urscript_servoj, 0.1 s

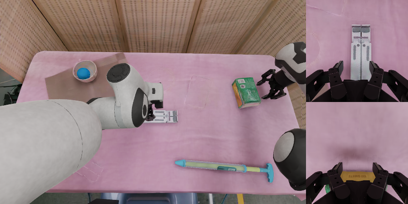R joints -19 58 -11 -67 20 115 1, 670 -543 34, -4 19 -98, -99 -15 1, 68. L joints -17 20 -6 -129 -29 154 44, 514 5 81, 3 -28 -96, -100 -7 -1, 59. Camera 275 -8 762, 37 2 -93, 7 -100 1
servoj([-0.3320, 1.0070, -0.1981, -1.1628, 0.3536, 2.0085, 0.0121]) # right
rq_move(52) # right
servoj([-0.3005, 0.3451, -0.1103, -2.2525, -0.5060, 2.6930, 0.7607]) # left
rq_move(79) # left

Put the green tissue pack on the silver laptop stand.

servoj([-0.2975, 0.9401, -0.1953, -1.2903, 0.3566, 2.0913, 0.0077]) # right
servoj([-0.3343, 0.3105, -0.1006, -2.2041, -0.4735, 2.6123, 0.6765]) # left
rq_move(202) # left
